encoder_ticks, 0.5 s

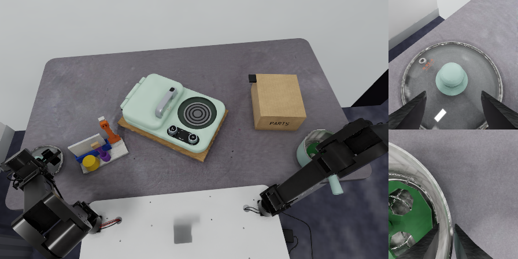R joints -72 106 79 -58 -23 -76, 172 -623 74, 37 4 -93, 10 -100 -1, 16. L joints 45 59 21 -2 2 0, 218 508 74, 55 52 -66, 68 -73 0, 58. Camera -146 -44 865, 50 -3 -87, -9 -100 -1
1232,3252,2942,1391,1792,1179,16,2561,2717,2289,2026,2067,2044,58

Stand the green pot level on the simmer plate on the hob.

1231,3258,3007,1313,1790,1177,0,2561,2717,2289,2026,2067,2044,59
